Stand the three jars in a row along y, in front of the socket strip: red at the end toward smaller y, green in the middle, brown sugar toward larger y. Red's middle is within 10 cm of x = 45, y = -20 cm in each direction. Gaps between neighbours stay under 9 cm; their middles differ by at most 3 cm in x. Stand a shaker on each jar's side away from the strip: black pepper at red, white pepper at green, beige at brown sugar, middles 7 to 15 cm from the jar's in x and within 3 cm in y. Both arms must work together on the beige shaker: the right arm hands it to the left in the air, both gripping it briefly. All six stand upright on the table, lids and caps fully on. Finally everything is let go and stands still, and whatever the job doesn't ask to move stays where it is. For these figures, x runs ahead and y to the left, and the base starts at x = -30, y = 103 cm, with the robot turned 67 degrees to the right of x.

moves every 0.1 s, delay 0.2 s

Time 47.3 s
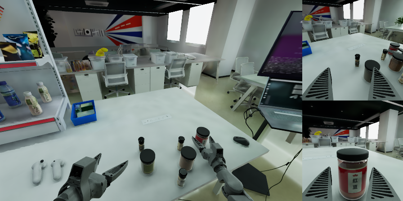C530 R591662408497511599600500503115e579608254 L461623337523542588597500474119e429577179 E500530

hold
R500500500496500500500
R501500500491499499500
R502501498486499499500
R502503498483500499500
R500503498482499499500
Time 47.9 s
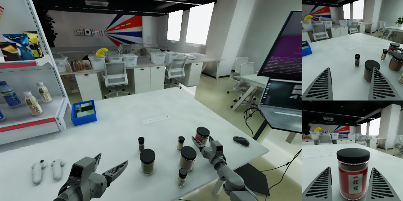C530 R591662409496519598600500504115e584607250 L461623337523542588597500474119e429577179 E500530

R500501498483499499500
R501500498483499499500
R500499500483499499500
R501496502485499499500
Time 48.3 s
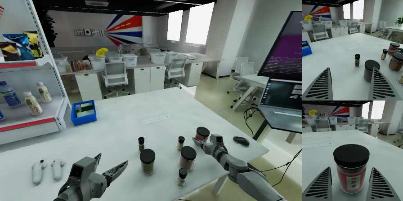C530 R592664408496540591600500504115e594604248 L461623337523542588597500474119e429577179 E500530

R501495503486499499500
R501495503490500499500
R500494504493500499500
R499496503496500500460
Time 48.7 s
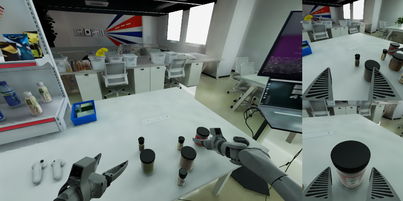C530 R593665407496562578600500505115e600600257 L461623337523542588597500474118e429577179 E500530

R499497502499500500460
R499501500500500500460
R499501499500500500468
R499501499500500500468
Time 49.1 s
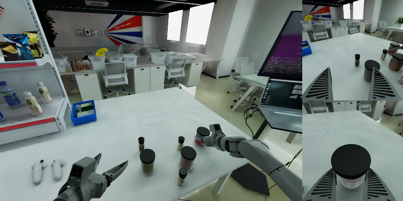C530 R593664408496565576600500505087e600599261 L461623337523542588597500474118e429577179 E500530

R499501499500500500468
R499491499
R498481499
R500473502
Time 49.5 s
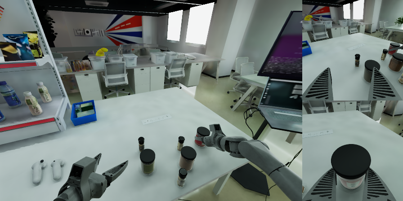C530 R593663408496565576600500505087e600598261 L461623337523542588597500474118e429577179 E500530

R500473502
R500482502
R500490503
R500495502
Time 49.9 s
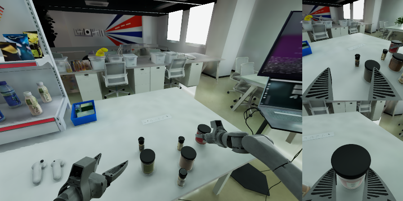C530 R592656407496566575600500505087e602597262 L461623337523542588597500474118e429577179 E500530

R500494503
R500496502
R501497501
hold
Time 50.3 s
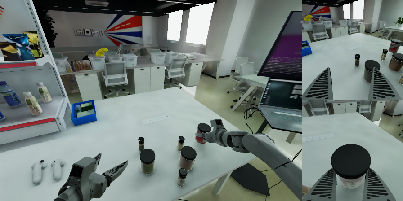C530 R592655407496566575600500505087e602597262 L461623337523542588597500474118e429577179 E500530

Re496502501
Re495502501
R498502499
R500502499
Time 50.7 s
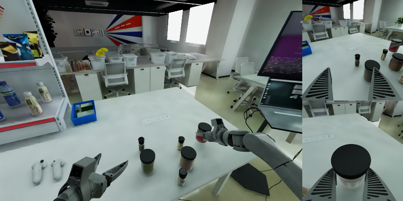C530 R593654408496565576600500505087e601597262 L461623337523542588597500474118e429577179 E500530

hold
hold
hold
hold
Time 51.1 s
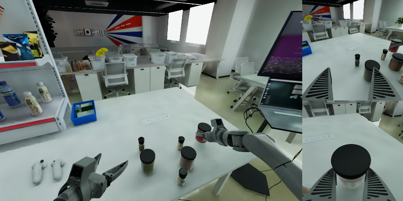C530 R592654408496565576600500505087e601598262 L461623337523542588597500474118e429577179 E500530

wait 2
R490500511
R479500522
R482497518
R484495520
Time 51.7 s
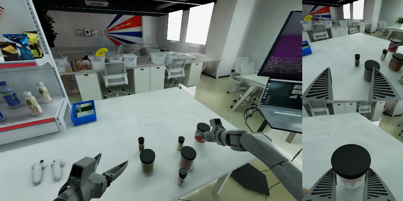C530 R590655410496566575600500505087e599598264 L461623337523542588597500474118e429577179 E500530

R479499524
R473497529
R484495520
R483496520 L506505503499503500500
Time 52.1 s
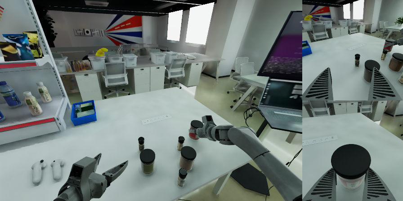C530 R582655418496566575600500505087e593598273 L461623337523542588597500474118e429577179 E500530

R479499524 L513509506498505500500
R472496530 L516511507498506501500
R483494521 L512506505499504500500
R483496521 L513509506498506501500
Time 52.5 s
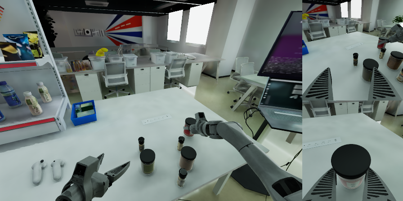C530 R574656426496566575600500505087e586597281 L464625339527544586595500470118e427579182 E500530

R479501525 L521514508497508501500
R472499529 L525516510496509501500
R481496520 L515509507498506501500
R481499520 L515509509498507501500
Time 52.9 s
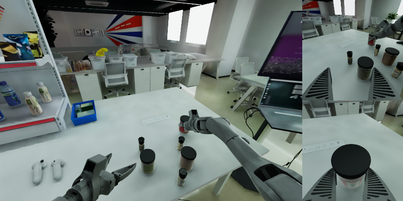C530 R567657434497566575600499505087e579594289 L471630341534548581592500461118e422585189 E500530

R479505523 L522514509497509501500
R476504524 L522514510497509501500
R483499518 L515509507498506501500
R490501511 L512507506499505501500
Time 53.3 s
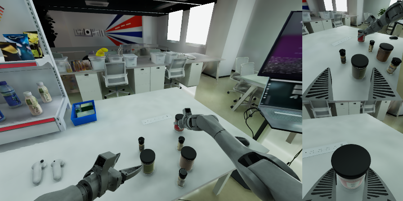C530 R559659442497566575600500505087e571590296 L478636344542551575587499451118e417590200 E500530

R494504508 L513507505499505501500
R496505506 L511507505499504501500
R496503505 L509506505499503501500
R496502504 L507505504499503501500
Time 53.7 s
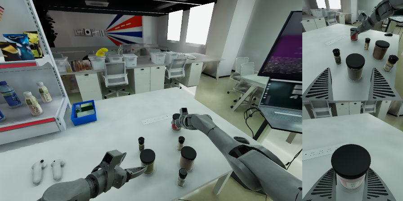C530 R556662446496566575600500505087e565586300 L484639346547553571584500445118e414593208 E500530

R497501504 L505504503499503501500
R497500504 L504504502
R497500503 L504504502499502500500
R497501502 L504503502
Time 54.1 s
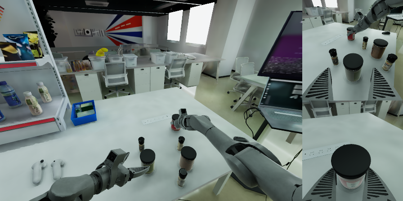C530 R555663447496566575600500505087e563585301 L487641347549555568581500442118e413595213 E500530

R498502502 L505503502499502501500
R498502501 L504502501
R498502500499499500530
R499502499499499499530
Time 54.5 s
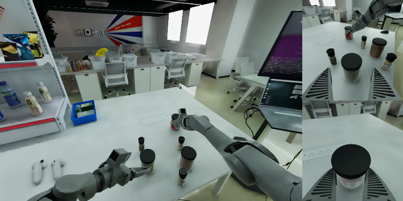C530 R554663448496565576600500505087e562584302 L488642348550556566580500440118e413596215 E500530

R499502499500500499525
R500501500500500499505
hold
hold
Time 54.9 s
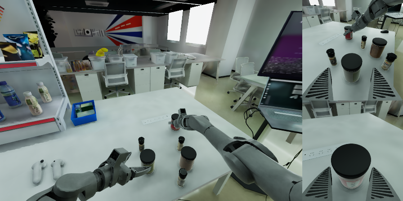C530 R554664448496565576600500505115e562584303 L488642348550556566580500440118e412596216 E500530

hold
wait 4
R500491494 L504510506
R500483488 L509521512
R502481482 L509524518
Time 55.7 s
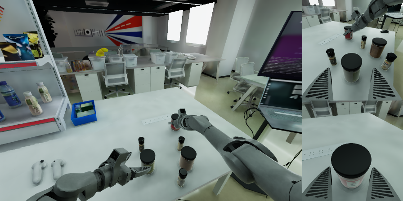C530 R554663448496565576600499505115e562584302 L489643348550556566580499439118e413596217 E500530

R503481480 L510525520
R503484483 L508519518
R502482481 L508518518
R502476478 L509521519
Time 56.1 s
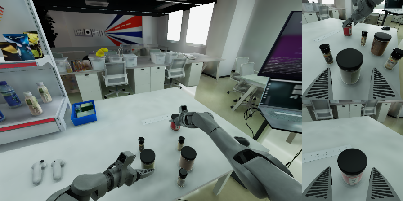C530 R554654442496565576600499505115e569590296 L494655353551557565579499439118e415600222 E500530

R501485484 L505513514
R501488486 L503507511
R502484484 L505508510
R502489489 L503504507501500500460
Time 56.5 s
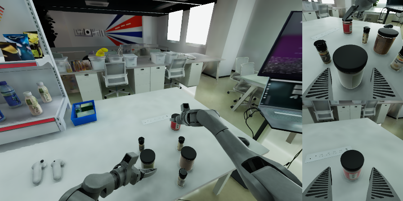C530 R554646436497565576600499505115e572593292 L497662358550557565580499439118e418602227 E500530

R501499495 L500498505501500500460
R501501498 L500497503502499500460
R501501498 L500498502501499500471
R501501498 L500497502501500500471
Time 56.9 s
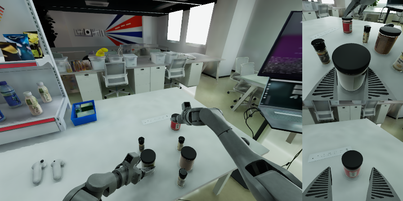C530 R554642433496565576600499506115e573594291 L498664360550557565580499439085e419603229 E500530

L500498501501500500471
L500484502
L500472502
L499473501
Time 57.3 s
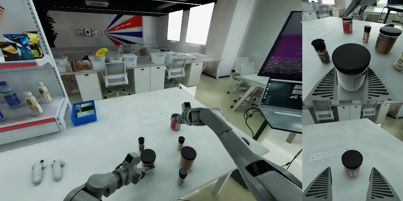C530 R554642433496565576600499505115e574594290 L498663360550556566580500440085e419603229 E500530

L500484500
L500486500
L500486500
L501486500
